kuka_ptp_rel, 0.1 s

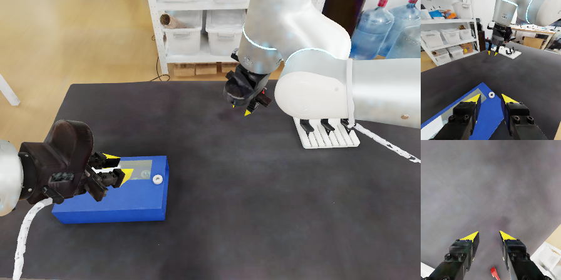R joints -2 -68 29 81 -82 23 -74, 762 -57 76, 23 11 -97, 64 73 23, 37. L joints 65 -8 -54 139 66 83 6, 479 209 174, 55 -51 -67, -68 -73 0, 36. Camera 173 35 595, 67 0 -75, -1 -100 -1

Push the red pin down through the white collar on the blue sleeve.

R: PTP_REL {A1 0.17, A2 -0.16, A3 -0.65, A4 -0.63, A5 -0.88, A6 0.17, A7 -1.45}
R: GRIP(36.3)
L: GRIP(36.0)
